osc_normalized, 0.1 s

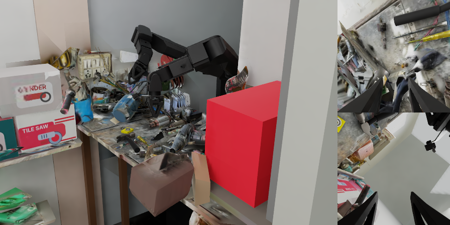R 539 -27 270, 73 52 -43, -7 69 72, 51. L 566 241 166, 14 24 -96, -34 -90 -27, 39. Camera 1367 1558 740, -52 -78 -34, -83 55 0

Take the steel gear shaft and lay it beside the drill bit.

[0.000, 0.000, 0.000, 0.000, 0.000, 0.000, -0.02, 0.002, 0.003, 0.001, 0.000, 0.000, 0.000, 0.22]
